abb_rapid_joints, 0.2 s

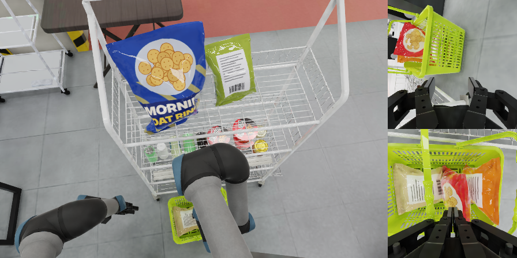R joints -169 22 97 -211 -97 8, 285 -84 317, 6 -11 -99, 5 -99 11, 1. L joints -165 43 35 -130 -138 210, 374 301 200, -20 -82 -53, -15 56 -81, 50. Camera 152 1 1651, 42 -7 -91, -15 -99 1
T_ROB_R: MoveAbsJ [-168.8,22.3,96.6,-211.1,-96.8,8.0], vmax, fine, tool0;
T_ROB_R: g_MoveTo 1.2;
T_ROB_L: MoveAbsJ [-164.9,43.0,34.7,-130.2,-138.2,209.8], vmax, fine, tool0;
T_ROB_L: g_MoveTo 50.2;

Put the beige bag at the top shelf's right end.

T_ROB_R: MoveAbsJ [-166.7,21.4,96.6,-210.0,-96.3,10.1], vmax, fine, tool0;
T_ROB_R: g_MoveTo 0.0;
T_ROB_L: g_MoveTo 50.0;
